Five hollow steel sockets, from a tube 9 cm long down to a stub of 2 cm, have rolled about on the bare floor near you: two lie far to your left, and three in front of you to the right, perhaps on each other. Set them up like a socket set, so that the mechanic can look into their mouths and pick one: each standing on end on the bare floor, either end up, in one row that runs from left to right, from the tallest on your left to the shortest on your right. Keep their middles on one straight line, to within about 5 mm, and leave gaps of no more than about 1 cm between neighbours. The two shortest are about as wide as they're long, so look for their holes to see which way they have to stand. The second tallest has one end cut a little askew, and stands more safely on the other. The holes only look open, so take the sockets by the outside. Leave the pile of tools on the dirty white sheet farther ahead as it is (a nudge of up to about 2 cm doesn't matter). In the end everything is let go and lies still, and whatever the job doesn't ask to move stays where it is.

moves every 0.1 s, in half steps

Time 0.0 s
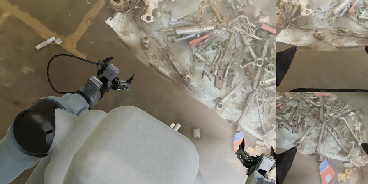C579 R608813257523559577595503469102e558721131 L494816329552561560576499435102e392736223

L485502510
L468504521
L444512535496500508493
L432518543489502512493
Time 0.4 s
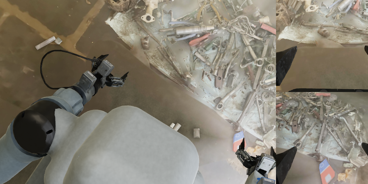C579 R608813257523559577595503469102e558721131 L487818332551564557576498435098e389736226

L420522556482504519485
L410526567477504527488
L404526576472504533482
L401530579467506537487e416450706
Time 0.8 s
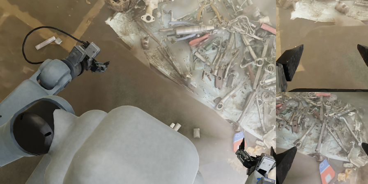C579 R608813257523559577595503469102e558721131 L468825342538583540574498433080e382734247

L400530581466506539482e400366796
L390544574462510547487e445314831
L383554566457510551482e517324804
L368552579462510552487e567352751
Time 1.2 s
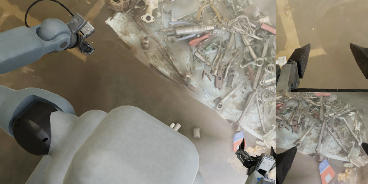C579 R608813257523559577595503469102e558721131 L454833353519597516570498429060e373710298

L399534558474504537492e566400663
L374536575469500540500e598396671
L371526570473500542500e599392658
L328536592463500556500e659380697
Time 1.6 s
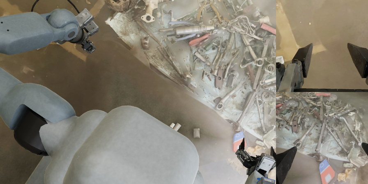C579 R608813257523559577595503469102e558721131 L454840351513599503567493426055e382706315

L288548618458502567500e719382722
L247554651453504577500e774404733
L217546688460506584500e793424718
L195538727469508586500e804454694
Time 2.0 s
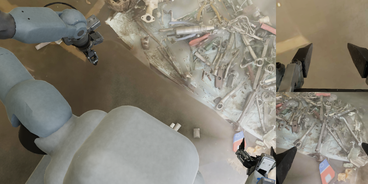C579 R608813257523559577595503469102e558721131 L454854338507597479565479427055e397708330

L192522752484510583500e783472659
L202490777498510576500e744470623
L220480794510512568500e703496583
L272468778518512555500e648510548
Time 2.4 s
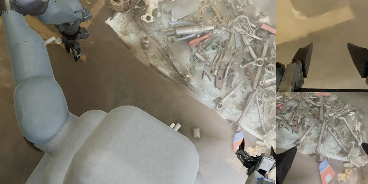C579 R608813257523559577595503469102e558721131 L426861353482593468567487427055e424706346

L363470705521508534500e584518518
L455488581512502511500
L489502498
L495500496
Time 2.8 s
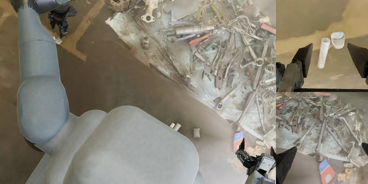C579 R608813257523559577595503469102e558721131 L414859371473593475566499425055e433708348

hold
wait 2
L508508494500498500500
L515516487500494500500
L515528483498484501481
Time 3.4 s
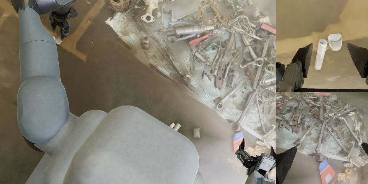C579 R608813257523559577595503469102e558721131 L416861370474593474569499428053e434710348

L510532486498480501481e524538493
L501526494500484500487e525532495
L493520500501494502500
L490516499
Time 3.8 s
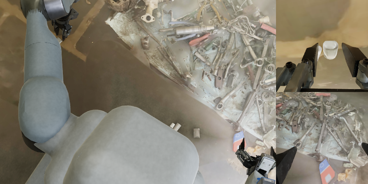C579 R608813257523559577595503469102e558721131 L417866368476593471576499435037e437715346

L497518495
L502514496
L500508493e520506501
L496504491e519498504
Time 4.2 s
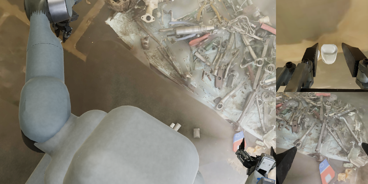C579 R608813257523559577595503469102e558721131 L417868368478593471576498435037e439718346

L486498490
L491498494498500501463
L499500498500500500463
L498500501501500502475
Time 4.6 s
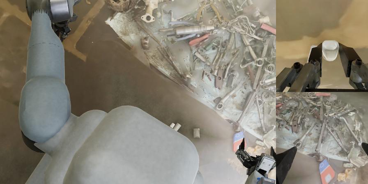C579 R608813257523559577595503469102e558721131 L416868367476593471576499435025e440717346

L499500498500500500476
L499500498500500500476
L499500498500500500476
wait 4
L505482497
L508464494
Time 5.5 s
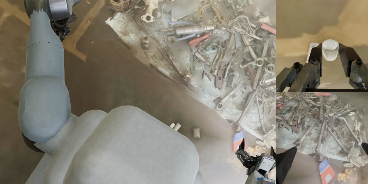C579 R608813257523559577595503469102e558721131 L416866366476593472576500435025e439713347

L529450485501502494490
L547446473503502491490
L575450454508506483490e484398516
L595454444512508475490e476400507
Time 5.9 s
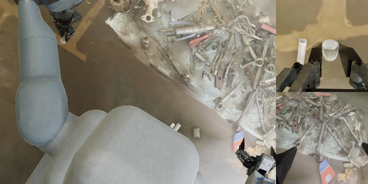C579 R608813257523559577595503469102e558721131 L426856363484596479573498432025e435697350

L605460427514512467490
L609466422516512463490
L614472419518512459490
L616476422520514458490e423484475
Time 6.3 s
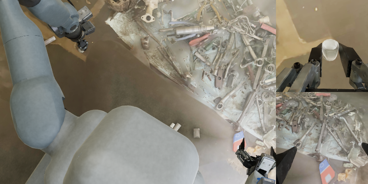C579 R608813257523559577595503469102e558721131 L448850351509599494565490424025e424685348

L612484420520514458490e426508473
L620488424522514454490
L617492424522516454490
L609496422521516457490
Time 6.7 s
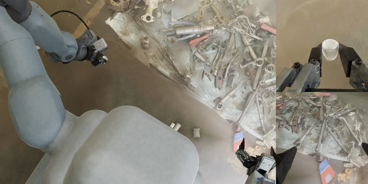C579 R608813257523559577595503469102e558721131 L472848339540591510551486415025e415691344

L606500424521514457490e497580492
L607504423521516457490e501598487
L605510427521514457490
L607514430523514458490
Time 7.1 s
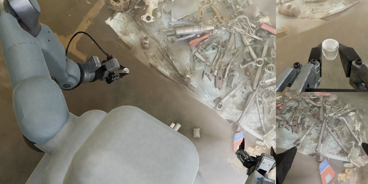C579 R608813257523559577595503469102e558721131 L495847326568570519537488408025e418710342

L606522429522514461490e520628462
L606526429520514462490e505630443
L596530443518508466490
L599532443516508470490
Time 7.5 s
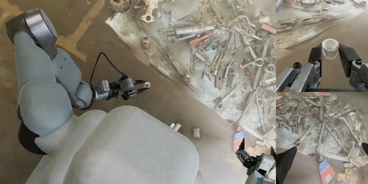C579 R608813257523559577595503469102e558721131 L517850312586547519525494403025e423734333

L582538454513506479490
L566540465510502486490e500584425
L546540479506502491490e501564437
L530542487
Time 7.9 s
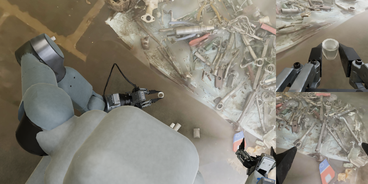C579 R608813257523559577595503469102e558721131 L530858305591538519522497402025e424749320

L513530498
L509518499e490520471
L503510501e483512475
L498504504
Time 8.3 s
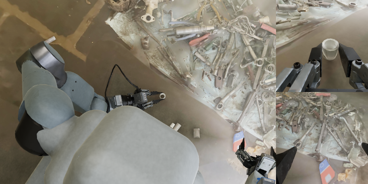C579 R608813257523559577595503469102e558721131 L531861304591537519522497403025e424753316

hold
hold
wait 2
L501508497500500500506
L499514498
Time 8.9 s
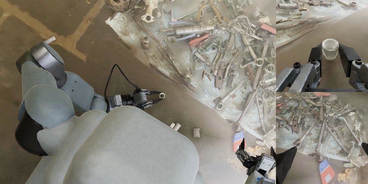C579 R608813257523559577595503469102e558721131 L531862304591537519522497403025e424753315

L502510499
L503510501e481512472
L503512501e478516464
L494512506
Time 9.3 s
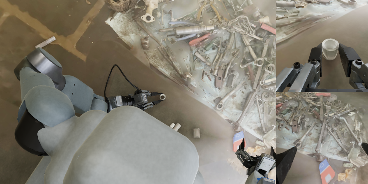C579 R608813257523559577595503469102e558721131 L531864304591537519522497402025e422755311

L497510507
L501508504
L499508503501498502516e491508482
L498508501501498502516e489506483
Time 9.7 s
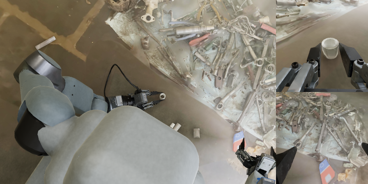C579 R608813257523559577595503469102e558721131 L532865304591537519522497402028e421756309

L498502501500498500512
hold
hold
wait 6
R484504498 L489488498
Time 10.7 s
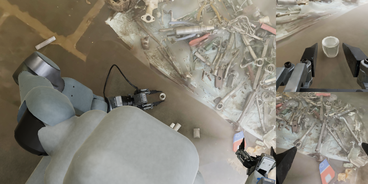C579 R608813257523559577595503469102e557721131 L531865304591537520523497403039e419756308

R467510498 L478474496
R445524494501496502490 L458462499498500504500
R434532491501492502490 L450454497496500508500e422452506
R425552485501488502479 L436444505490498521509e404424514
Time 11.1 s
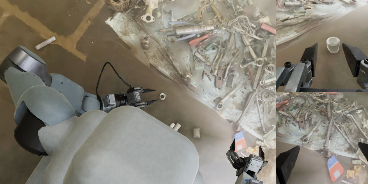C579 R598818256520558579596503473091e555722131 L521858305588543520523498403041e409747311

R417562484501486502484 L427440513485492532509
R410578484501482502474 L425432521481492539513
R405582487503478501481 L426432523477492544508
R409592486501478502480 L426436533477492549511
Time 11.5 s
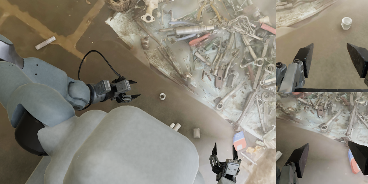C579 R581832253509556582599503487063e553727133 L502850310567573517531493405054e393725318

R414594490502478503489 L428442536477492552507
R430588499503480501494 L434448545477492552510
R442584503501484502500 L432454550477492552507
R459572511501490502500 L430460557478492553509e498474508
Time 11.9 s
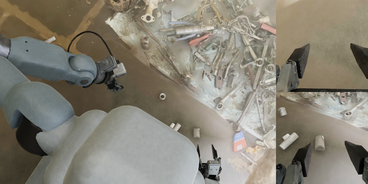C579 R567848254498554584600504500055e551736138 L483842317530595503541490409065e389710322

R471562515500494500500 L427464563481490554506e519482528
R482546517 L427470571482490553500
R491534516 L422476574481492554500
R497518509 L392480580480494559500e701332652
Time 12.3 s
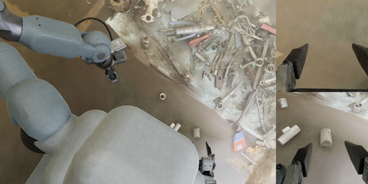C579 R564857256496554584600504502055e550743143 L475839321504599489547488413069e402702334

R498508504 L360472611482492570500e741314637
L345464638490490567500e733324604
L343458661500490560500e713348566
L375462647508492540500e639396527
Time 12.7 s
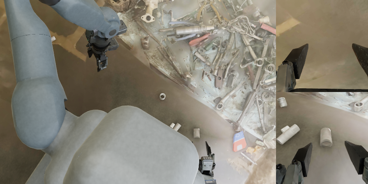C579 R564857257496554584600504502055e550744144 L458836330476594476553492416069e434682350

L423480600509498518500
L459498525
L479498512e533486502
L489498505e534486501
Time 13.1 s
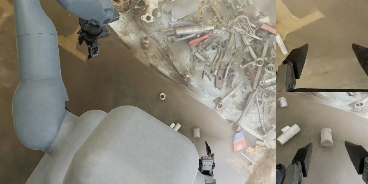C579 R564857257496554584600504502055e550744144 L448834343470593479554499416069e442676351

L490498507
L494500502
hold
hold
R498504511497500499500
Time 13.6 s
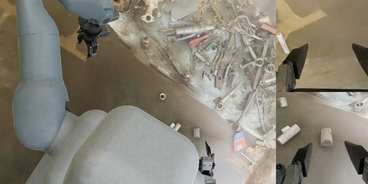C579 R564857257496554584600504502055e550744144 L447834344469593480554499416069e443675351

R497510521494500499500
R498514530486502500494
R501518526476502500494
R500502522486500500495
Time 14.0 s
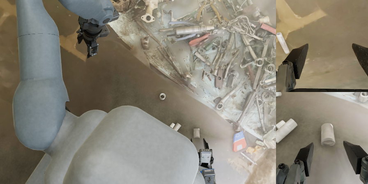C579 R563861260497565576600504501050e550746146 L447834344469593479554499416069e443675351

R499500520493500500492
R501514512490502499493
R500512514490502499495
R500508514493500500500
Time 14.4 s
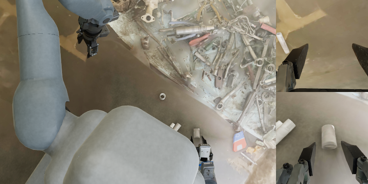C579 R563864262497570571600504500043e550748148 L447834344469593479554499416069e443675351

R502506513
R502508511
R499514506
R501512504
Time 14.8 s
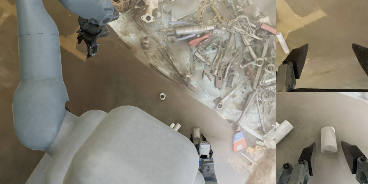C579 R563865264497570571600504500043e550750149 L447834344469593479554499416069e443675351

R499506503500500500460
R500502500500500500460
R500500500500500500469
R500500500500500500476
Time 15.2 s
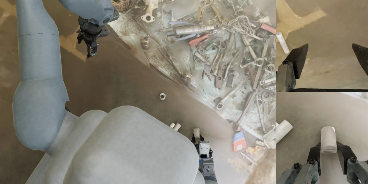C579 R563866265497570571600504500025e550750149 L447834344469593479554499416069e443675351

R500500500500500500476
R500500500500500500476
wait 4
R498482501499498498490
R497464502
R489448512498478482490
R485444520494458470490
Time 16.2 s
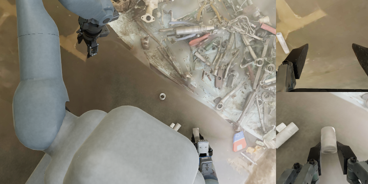C579 R562861265496572569600499507025e552748148 L447834344469593479554499416069e443675351

R477446530495444465490
R473452535499438462490
R470462534502436463490
R469466533500434464490
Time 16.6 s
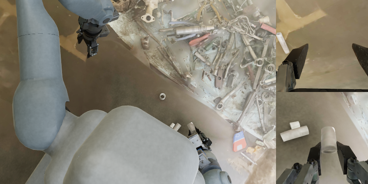C579 R558852271486577562580471553025e570744150 L447834344469593479554499416069e443675351

R471472532502434463490
R471472536504432463490
R469478533507432467490
R473478535508432468490
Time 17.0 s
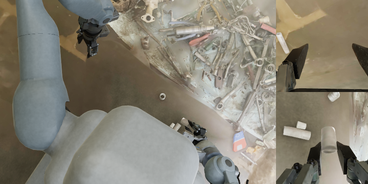C579 R553847278478581555535454582025e584744159 L447834344469593479554499416069e443675351

R472484531509432470490
R475484534512432471490
R475488531514430471490
R477490530514430471490
